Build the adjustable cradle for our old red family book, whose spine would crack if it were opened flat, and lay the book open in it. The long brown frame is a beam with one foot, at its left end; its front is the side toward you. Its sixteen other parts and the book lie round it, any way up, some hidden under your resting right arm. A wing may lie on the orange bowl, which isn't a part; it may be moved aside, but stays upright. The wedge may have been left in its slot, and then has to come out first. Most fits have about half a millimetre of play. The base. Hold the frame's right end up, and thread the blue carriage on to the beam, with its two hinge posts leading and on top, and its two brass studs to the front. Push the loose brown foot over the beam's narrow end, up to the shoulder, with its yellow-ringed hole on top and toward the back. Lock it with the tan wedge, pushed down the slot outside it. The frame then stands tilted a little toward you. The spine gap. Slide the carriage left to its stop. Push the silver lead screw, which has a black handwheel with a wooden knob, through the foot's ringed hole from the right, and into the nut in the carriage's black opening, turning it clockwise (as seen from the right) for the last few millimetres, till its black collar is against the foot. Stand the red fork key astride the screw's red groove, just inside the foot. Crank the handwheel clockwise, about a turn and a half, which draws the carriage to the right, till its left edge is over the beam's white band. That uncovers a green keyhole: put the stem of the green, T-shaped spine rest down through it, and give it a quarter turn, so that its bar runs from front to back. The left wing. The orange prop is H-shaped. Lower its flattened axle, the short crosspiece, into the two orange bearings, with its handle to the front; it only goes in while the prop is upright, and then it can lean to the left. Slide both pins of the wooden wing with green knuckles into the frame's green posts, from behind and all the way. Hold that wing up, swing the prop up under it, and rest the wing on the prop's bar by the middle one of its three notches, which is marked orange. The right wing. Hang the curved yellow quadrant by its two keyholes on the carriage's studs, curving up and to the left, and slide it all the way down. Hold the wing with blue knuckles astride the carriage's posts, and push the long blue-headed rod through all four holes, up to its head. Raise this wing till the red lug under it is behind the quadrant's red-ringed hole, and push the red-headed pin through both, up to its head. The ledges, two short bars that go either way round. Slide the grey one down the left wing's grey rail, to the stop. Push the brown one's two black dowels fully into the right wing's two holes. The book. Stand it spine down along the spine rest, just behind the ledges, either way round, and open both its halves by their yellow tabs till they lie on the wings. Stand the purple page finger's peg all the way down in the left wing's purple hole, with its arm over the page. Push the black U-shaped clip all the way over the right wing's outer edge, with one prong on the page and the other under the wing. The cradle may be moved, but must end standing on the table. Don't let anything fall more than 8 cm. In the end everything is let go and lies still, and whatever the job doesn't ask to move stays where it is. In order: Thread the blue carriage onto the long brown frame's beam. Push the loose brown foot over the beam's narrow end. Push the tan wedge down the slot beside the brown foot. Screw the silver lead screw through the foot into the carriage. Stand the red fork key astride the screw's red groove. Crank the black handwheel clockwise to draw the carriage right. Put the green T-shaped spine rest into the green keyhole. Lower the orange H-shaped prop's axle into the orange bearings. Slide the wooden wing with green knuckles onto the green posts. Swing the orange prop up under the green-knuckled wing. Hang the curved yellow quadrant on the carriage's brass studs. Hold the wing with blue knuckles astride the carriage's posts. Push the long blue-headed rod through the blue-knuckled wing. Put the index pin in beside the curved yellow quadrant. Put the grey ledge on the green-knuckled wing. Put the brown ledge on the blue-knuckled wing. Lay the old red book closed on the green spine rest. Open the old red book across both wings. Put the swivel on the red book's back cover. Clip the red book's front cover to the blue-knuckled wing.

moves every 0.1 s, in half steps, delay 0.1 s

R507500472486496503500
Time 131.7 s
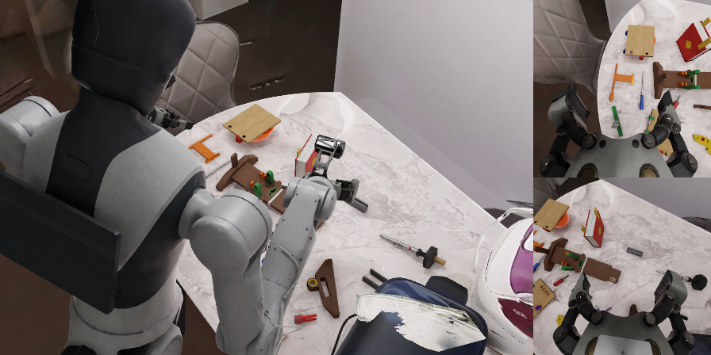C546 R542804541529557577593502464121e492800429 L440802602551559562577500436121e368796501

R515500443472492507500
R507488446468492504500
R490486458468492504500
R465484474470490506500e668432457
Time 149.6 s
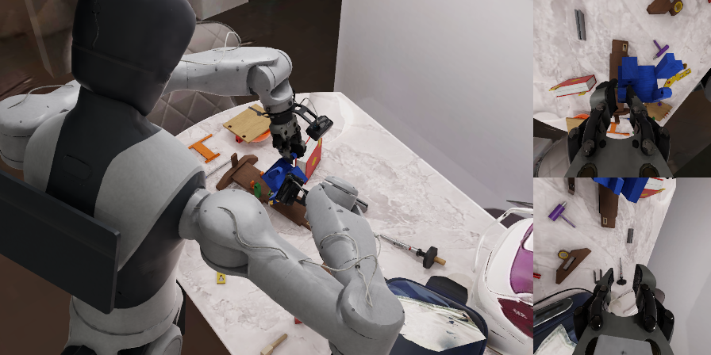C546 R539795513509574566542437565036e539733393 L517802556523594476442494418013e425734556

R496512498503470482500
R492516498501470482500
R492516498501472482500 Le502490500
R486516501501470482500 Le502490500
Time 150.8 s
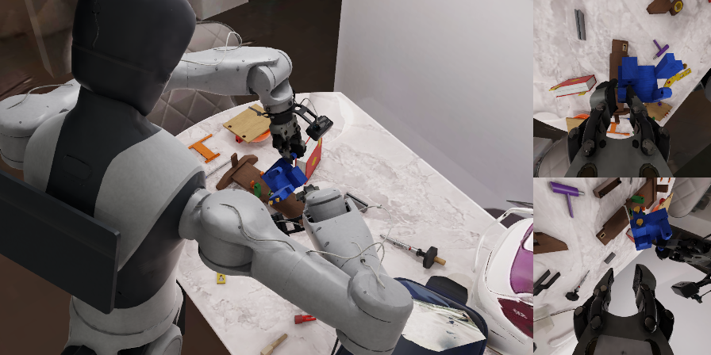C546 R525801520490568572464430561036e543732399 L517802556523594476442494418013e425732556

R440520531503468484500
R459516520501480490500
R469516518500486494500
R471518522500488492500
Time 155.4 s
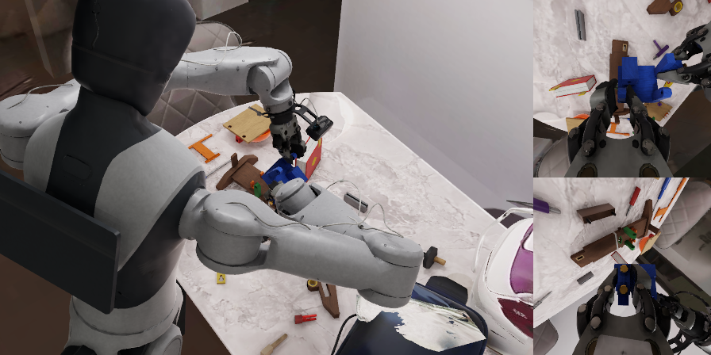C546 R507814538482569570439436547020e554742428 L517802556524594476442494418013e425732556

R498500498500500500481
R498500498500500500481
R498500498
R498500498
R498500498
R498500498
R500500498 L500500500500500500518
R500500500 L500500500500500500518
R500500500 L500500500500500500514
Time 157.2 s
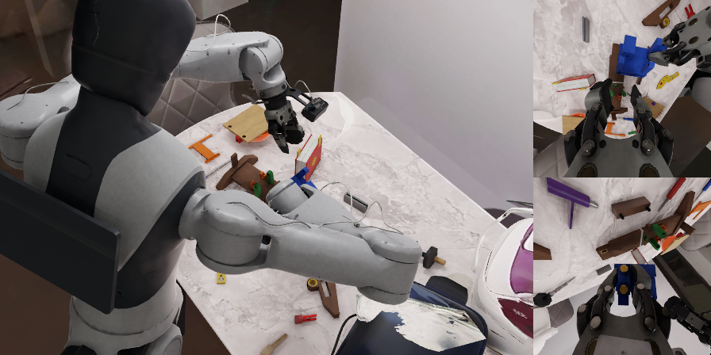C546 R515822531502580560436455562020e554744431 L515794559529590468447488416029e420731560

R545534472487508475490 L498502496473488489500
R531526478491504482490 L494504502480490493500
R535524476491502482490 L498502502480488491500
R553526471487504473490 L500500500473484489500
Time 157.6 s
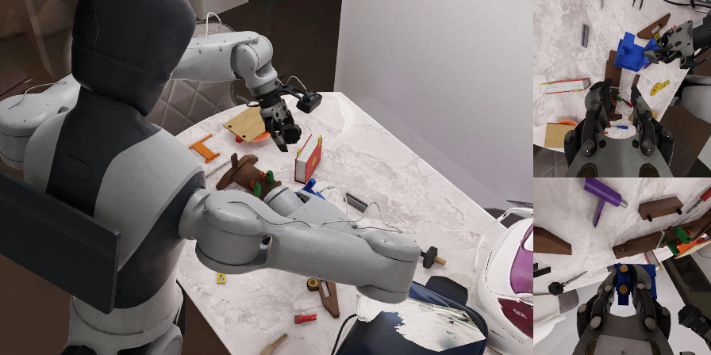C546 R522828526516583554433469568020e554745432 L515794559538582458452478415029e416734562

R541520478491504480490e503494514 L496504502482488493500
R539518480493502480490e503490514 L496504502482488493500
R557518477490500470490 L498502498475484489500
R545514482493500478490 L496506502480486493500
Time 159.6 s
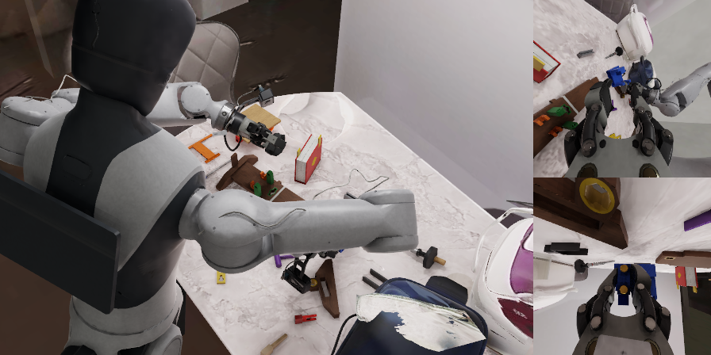C546 R542837514546579541430504571020e555733449 L512798565590525464501416445029e383765561

R502496506 L492510502472472501500
R504496504e496476530 L492512502474472503500
R504496506e494470538 L494512502476472505500
R505492510 L494512502476472505500
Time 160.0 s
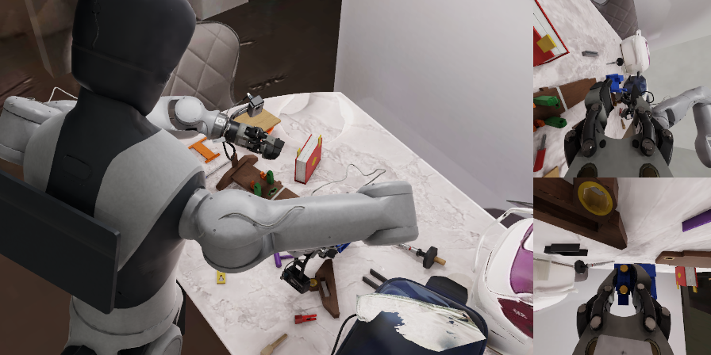C546 R542838514546579541430503572020e555731452 L511801567595523479514408464029e376770557

R504494508 L494512502474472507500
R504496506 L492512502474472509500
R504496506e493480526 L492510502476472509500
R502496506e492476532 L494512502477472511500
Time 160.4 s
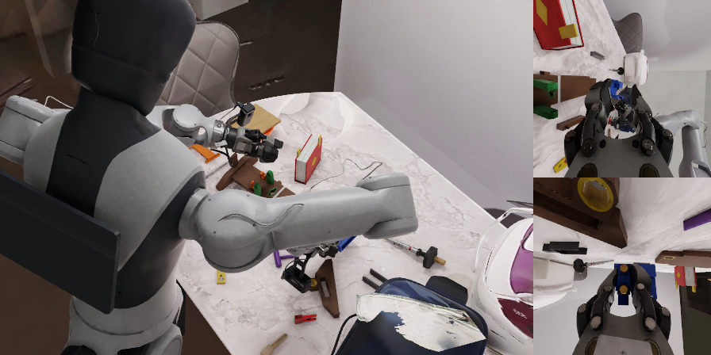C546 R542838514546579541430504571020e554729455 L510804569596527496526405485029e372774553

R504494508 L494512502477474511500e496528470
R504494508 L496508500479474511500e502528470
R504496506 L496510502477472513500
R504496506e493486518 L496510500477476515500
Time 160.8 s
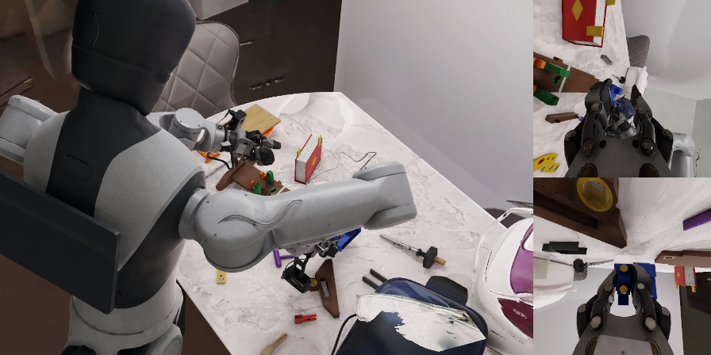C546 R542837514546579541430504571020e553726459 L508808571592538511537407507029e372779548

R504496506e493482522 L496510502477476517500
R504494508 L496510504479476519500
R504494506 L498510502479478519500
R504496506 L498510504477478519500
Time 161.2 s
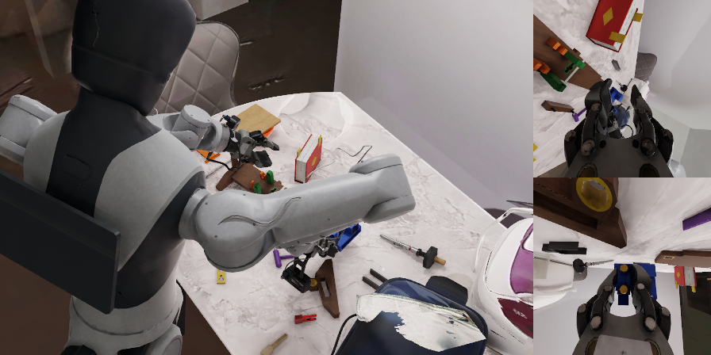C546 R542837514546579541430504571020e553725461 L506811572582554519548417529029e377782544

R504496506 L496512504477478519500
R502496506e495488516 L496516506477480523500
R504496506e493488518 L496520506477482525500e556502489
R504494508 L498516506477484523500e547482518
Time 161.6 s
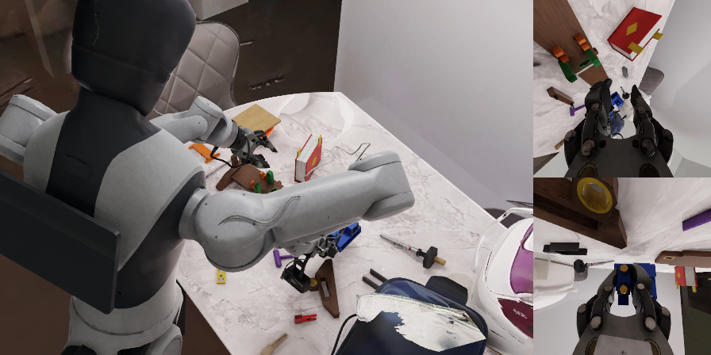C546 R542837514546579541430504571020e552724462 L505815573568571520555433549029e387785540

R504496506 L497516510479484525500
R504496506 L495520510481488529500
R504496506 L496522506479490529500e546454542
R504496506 L495524512479492529500
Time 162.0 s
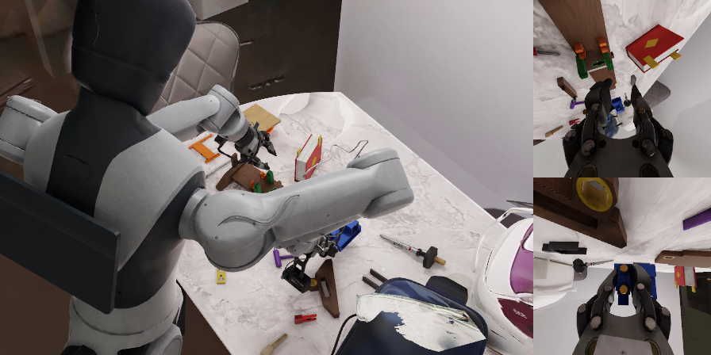C546 R542837514546579541430504571020e552723463 L503820574550585513560454565029e396780545

R504496506 L495526510480492531500
R504496506 L495528510481494527500
R504496504e495492510 L498524508485498521500e540444530
Re495492512 L495522510491498518500
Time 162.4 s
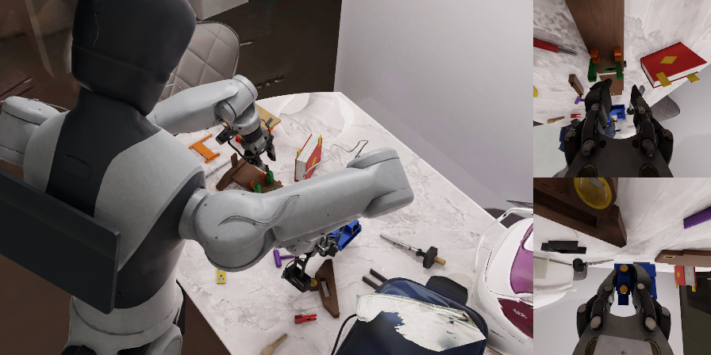C546 R542837515546578541430504571020e552723463 L502826575532595501564477573029e406770550

L500516506497498510500
L504516500
L502516500e503476516
L502514500e501470520
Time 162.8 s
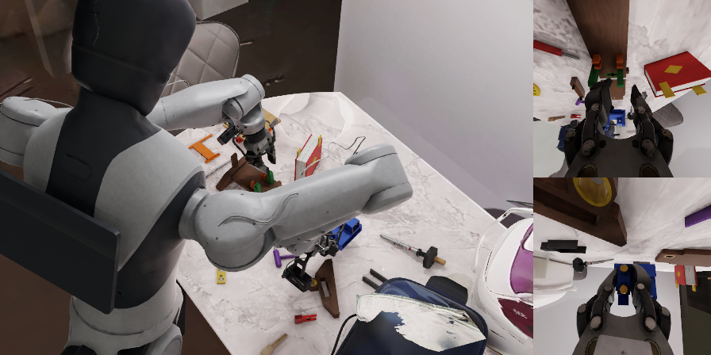C546 R543837515546578542430504571020e551722465 L502829575527596498564484575029e410765553

L496514508
L498514502500500504500
L500510500
Le502488506
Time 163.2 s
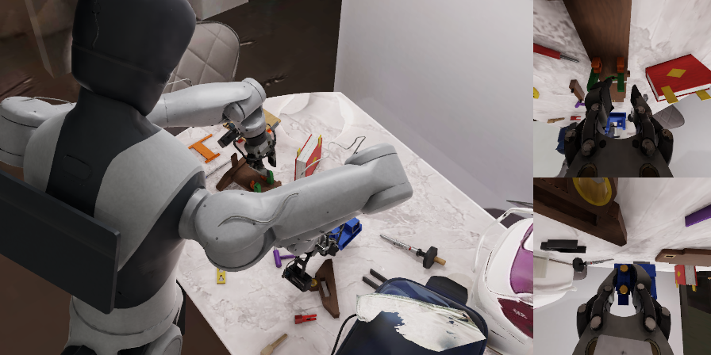C546 R543837515546578542430504571020e551722465 L502832576525597498565485575029e410762555

Le498488508
L496500504
hold
hold
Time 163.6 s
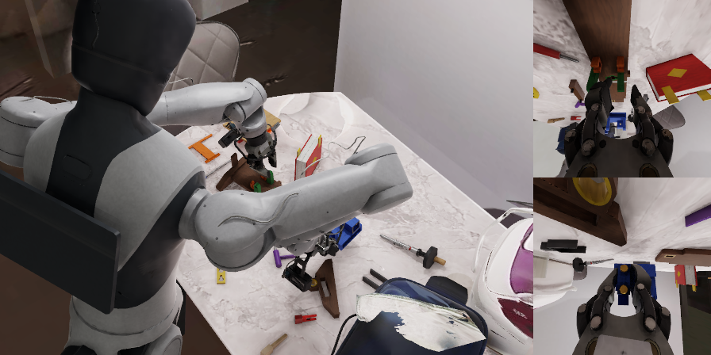C546 R543837515546578542430504571020e551722465 L502832576525597498565485575029e411760555

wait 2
L502512500
L504522500
L502526498
L502522496e508486504
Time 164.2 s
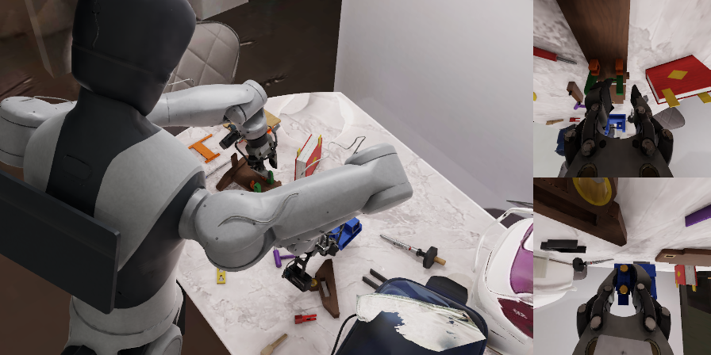C546 R543837515546578542430504571020e551722465 L503834576525597498565484575029e412760555

L502520498e508482508
L498514506
L500514502
L504512498
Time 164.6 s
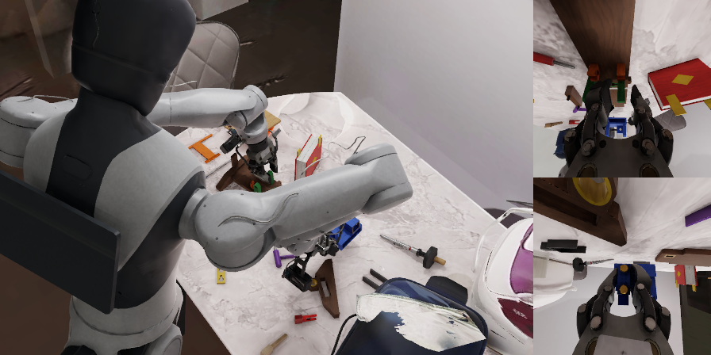C546 R543837515546578542430504571020e551722465 L503838576525597498565485575029e413758555

L502514500
L500510500e506488504
L500506498e504488506
L498500504
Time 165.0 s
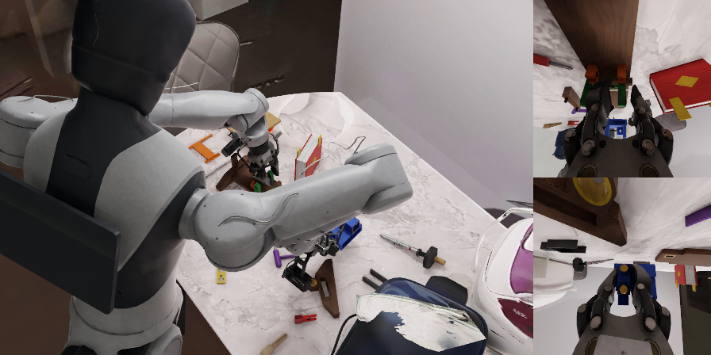C546 R543837515546578542430504571020e551722465 L504839575525597498565485575029e414758555

hold
hold
hold
L500500500500500500471
L500500500500500500471
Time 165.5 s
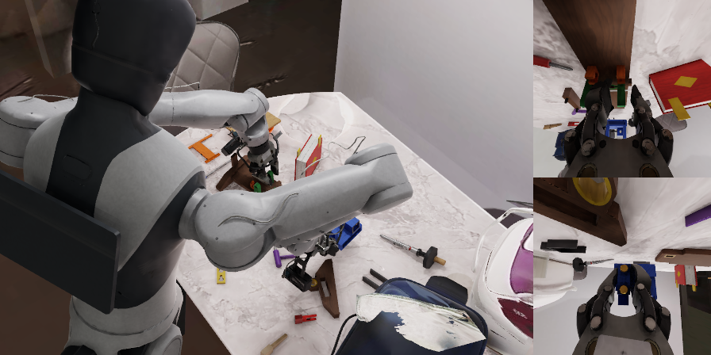C546 R543837515546578542430504571020e551722465 L504839576525597498565485575023e414757555

L500500500500500500484
L500500500500500500488
L500500500500500500488
L500500500500500500488
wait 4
L500498502498502498490
L502494504496506496490
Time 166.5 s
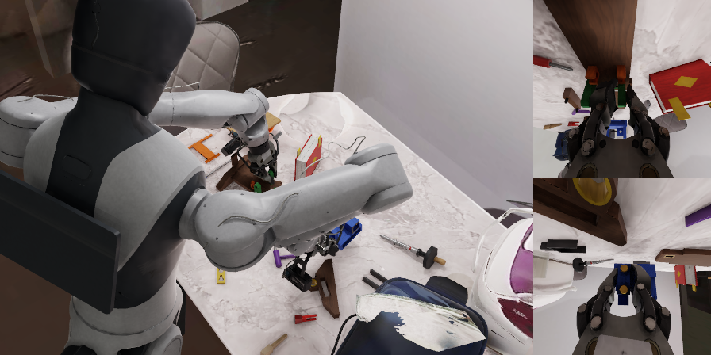C546 R543837515546578542430504571020e551722465 L504839576525597498565485574013e414757555

L502492506496506494490
L502490508496504494490
L504490508496506494490e497476514
L506488506496506492490e499472514
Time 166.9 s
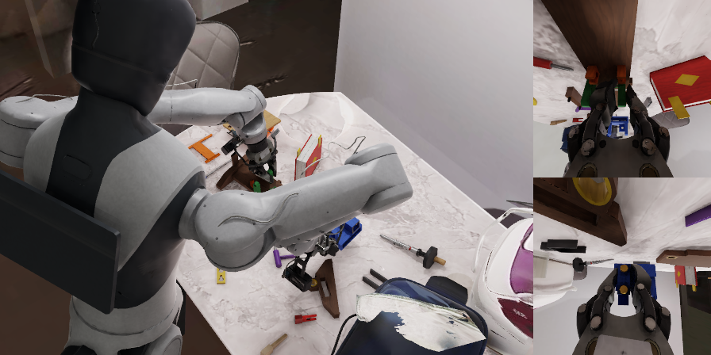C546 R543837515546578542430504571020e551722465 L503839576528596493568486572013e413756556

L503488510498506494490
L502488508498506494490
L504490506
L504492506
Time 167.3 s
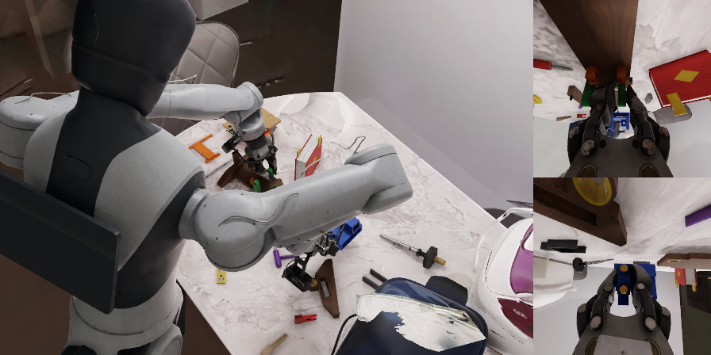C546 R543837515546578542430504571020e551722465 L504838577531594489570485570013e413753558

L504494502
L506494502
L506494500
L506494500
L506494500
L506494500
L506494500
L504494500
L504494500
L502496500
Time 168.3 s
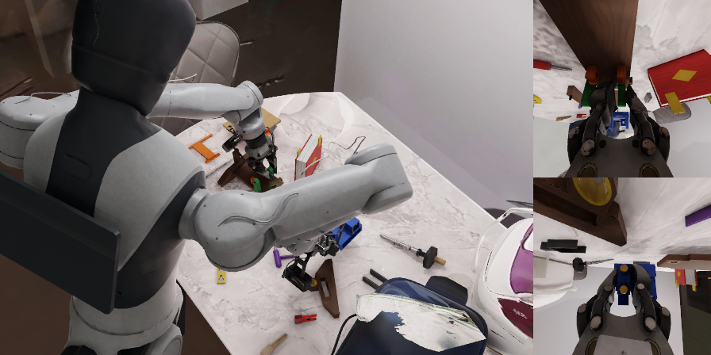C546 R543837515546578542430504571020e551722465 L504837577532594489570484570013e413753558

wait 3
L500494502498500498490
L500492502496500496490
L500494502
hold
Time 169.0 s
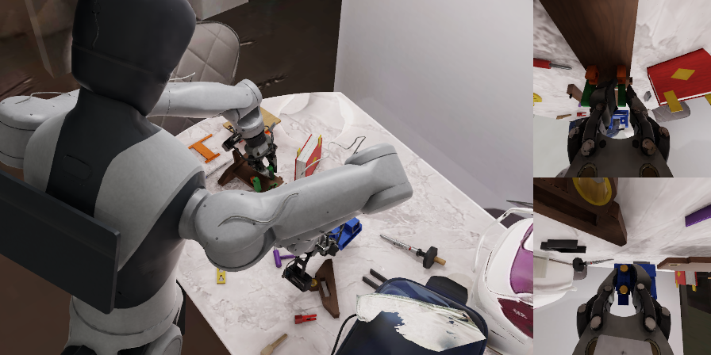C546 R543837515546578542430504571020e551722465 L504837577533594488570485570013e412752559

hold
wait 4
R494514506
R491524511
R487526513
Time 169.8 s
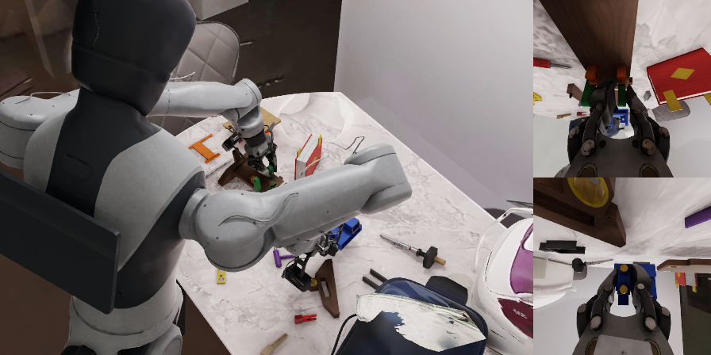C546 R542838516547578542430504571020e551723466 L504836577533593487570484570013e412752559

R489520511502500502490
R492516508 Le502480508
R492512506 Le504476508
R490508509 L496500504
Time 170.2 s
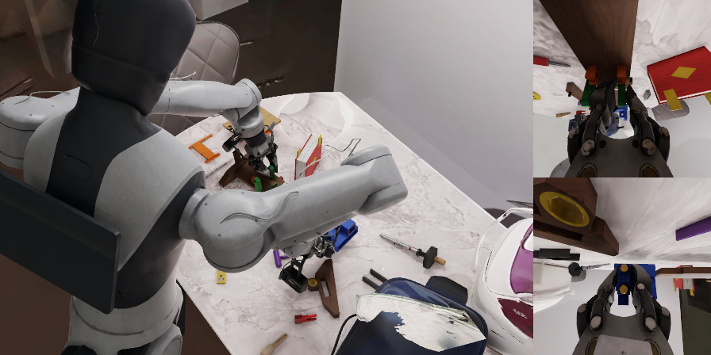C546 R541842517546578542430503571020e550727469 L504836577534593487570485570013e412751560

R491508511 L496502504
R493508510
R492506508
R494504504 Le504486504
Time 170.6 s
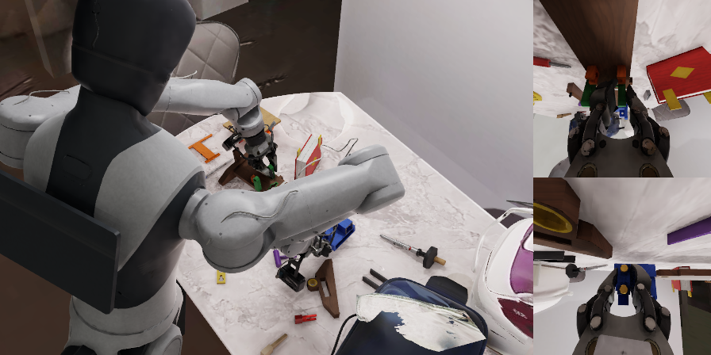C546 R539843519546578542430503571020e549729470 L504836577534593487570484570013e413749560

Le504486504
L498502504
hold
hold
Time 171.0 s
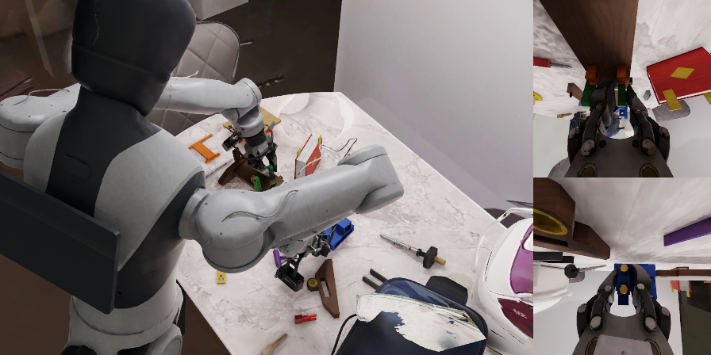C546 R538843520546578542430503571020e549729471 L504836577533593487570484570013e413748560

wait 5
R500498502
R498496506500500498490
R495496510
R491498511
R490500509502498500490
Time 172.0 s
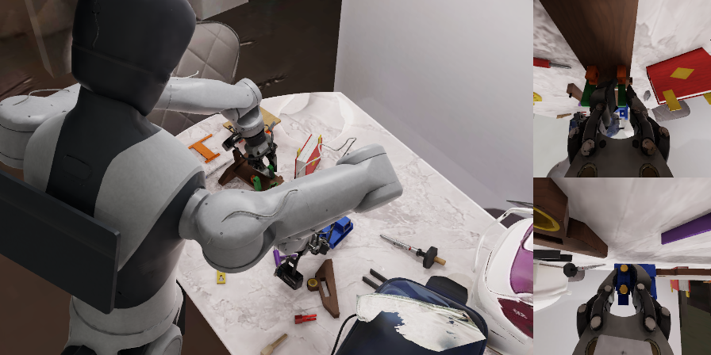C546 R538843521547578542430503571020e548729472 L504836577533593487570484570013e414747560

R490502509 Le504482504
R491502511 Le506480504
R489500511502500502490 L498498502
R492498508
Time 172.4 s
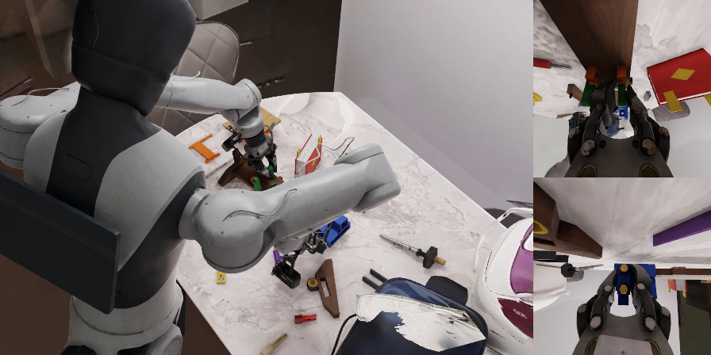C546 R536843522547577543430503571020e548730473 L504836577533593487570485570013e414746561

R496498504
hold
hold
R496500504
R492500506
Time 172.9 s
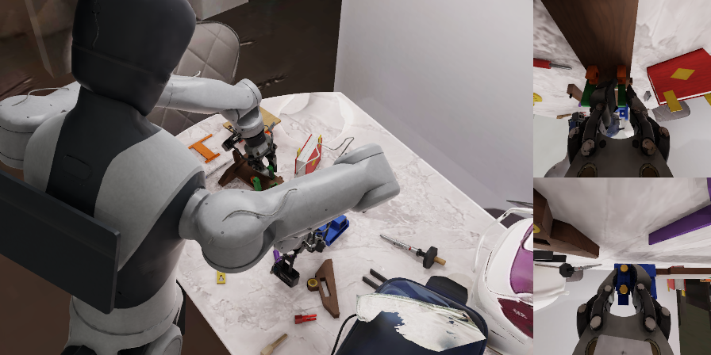C546 R536843523546577543430502571020e548731474 L504836577533593487570484570013e414745561

R490500509
R489500511
R489500511
R491500511 Le506484502
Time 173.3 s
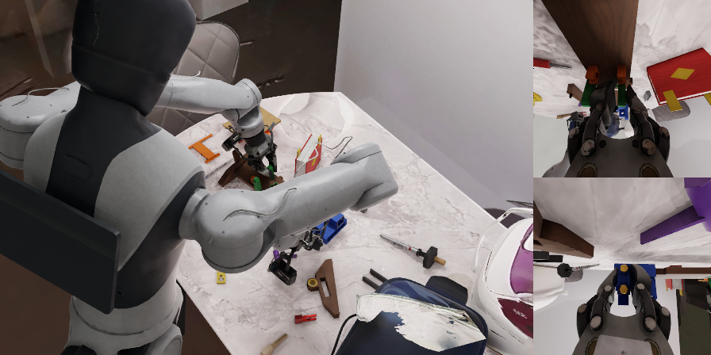C546 R534843525546577544430502571020e547731475 L504836577533593487570484570013e414745561

R490500509 Le506482502
R489500511
R489500511
R489500511
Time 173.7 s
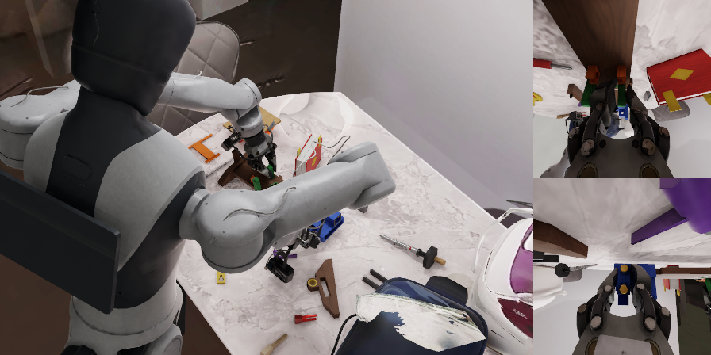C546 R532843526546577543430502571020e546732476 L504836578533593488570485570013e415743561

R492500506
R496500504e495496510
Re494496508
hold
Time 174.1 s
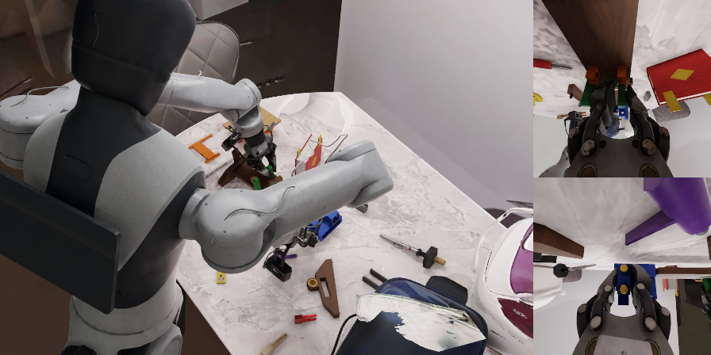C546 R531843527546577543430502571020e545732478 L504836578533594488570484570013e415743561

hold
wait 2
R494500506500500498490
R493500510
R492500508500498498490
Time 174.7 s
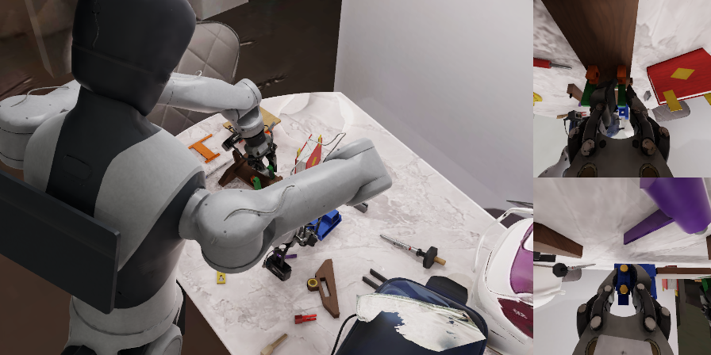C546 R531843528547577543430503571020e544732479 L504836577533593487570484570013e415743561

R494500504
R494500504
R492500506
R492502506 Le506486500
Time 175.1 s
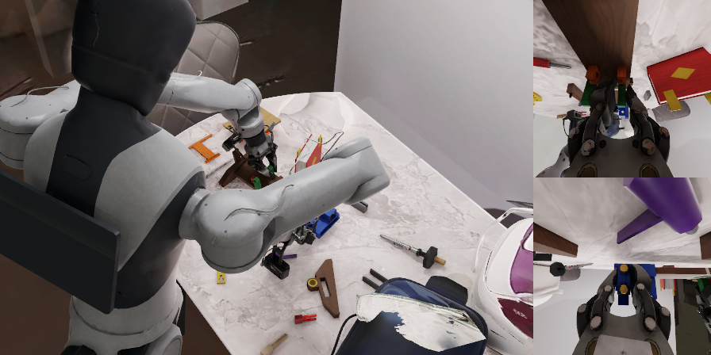C546 R530843529547577544429503571020e544732480 L504836577533593487570484570013e415743561

R492502506 Le506484500
R490500509e489500515
R494500504e491498513
hold
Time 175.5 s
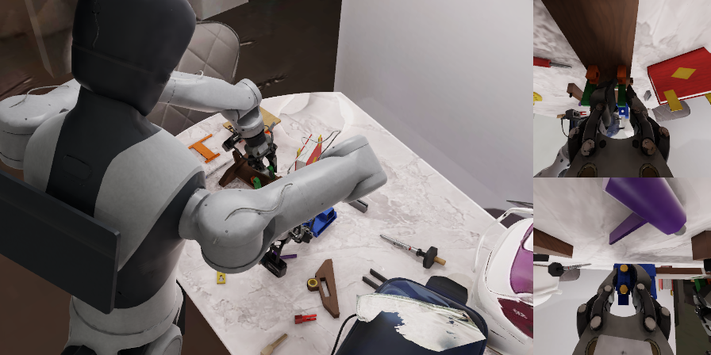C546 R528843531547577544429503571020e542732482 L504836577533593487570485570013e416741561

hold
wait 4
R493500510500500498490
R485498519502498498490
R477500523
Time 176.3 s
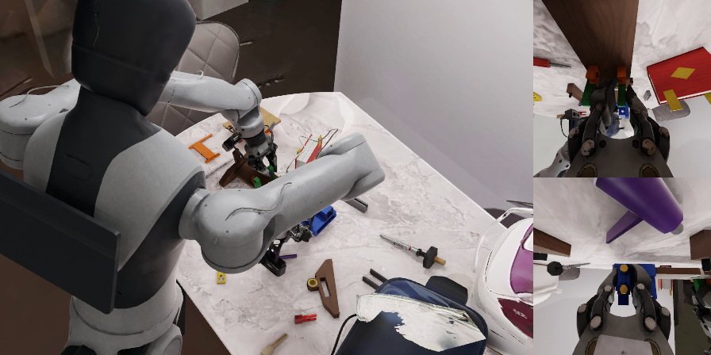C546 R527843532548576544429504570020e541732483 L504836577534593487570484570013e416741561

R477502521
R485502513
R489502511
R489502513
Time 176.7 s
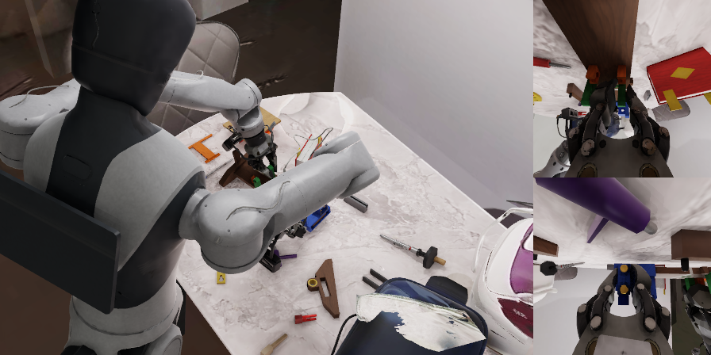C546 R524843535547576545429503570020e539734486 L504836577534593487570484570013e416741561

R487502513e485500519 Le506486500
R490502509e487498515 Le508486500
R492500508
R493498510
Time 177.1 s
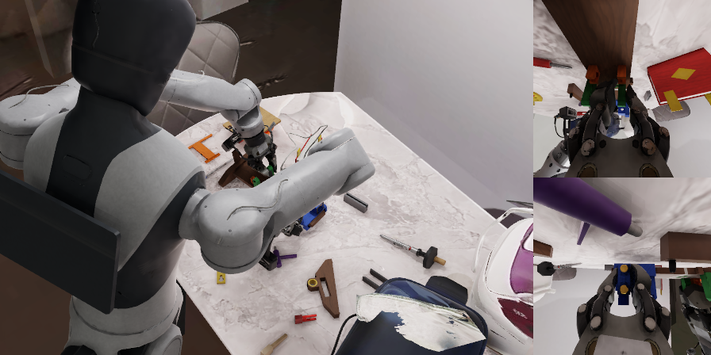C546 R522843537547576545429503570020e537734488 L504836577533593487570485570013e417739561

R491498513
R489498515
R493500510
R496500504
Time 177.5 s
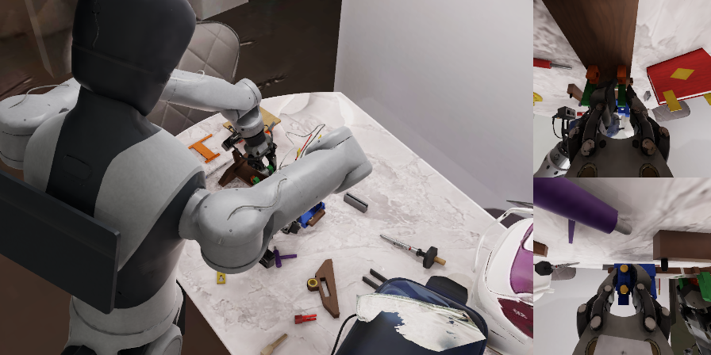C546 R521843538547576545429503570020e536734489 L504836577533593487570484570013e417739561

hold
hold
R493500510
R485498519504498498490
R479500521
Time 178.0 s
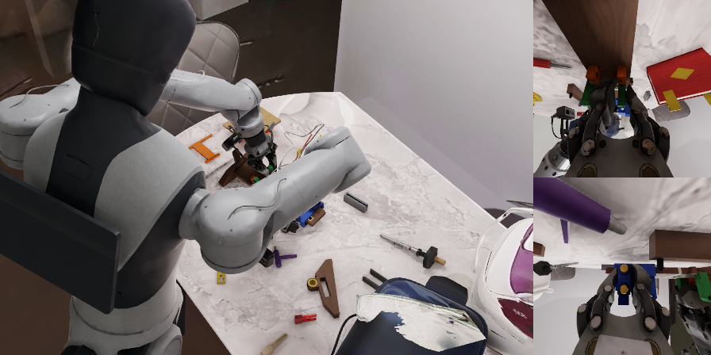C546 R520843540547576545428503570020e535734490 L504836577533593487570484570013e417739561

R477502521
R483500515
R489500511
R489502513e483496517
